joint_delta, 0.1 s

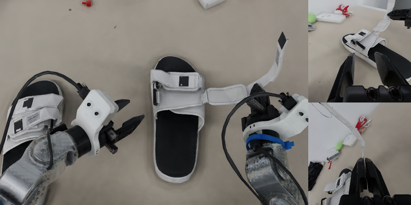R joints -21 -35 22 -15 77 -13 -47, 378 -185 90, 96 -17 -23, -28 -70 -66, 2. L joints -44 55 -39 -5 -58 20 -18, 353 44 92, 55 -76 -34, -81 -59 1, 34. Camera 83 28 661, 45 -4 -89, -8 -100 0

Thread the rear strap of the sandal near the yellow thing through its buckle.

R458455528489470560470498 L500500500500500500500501
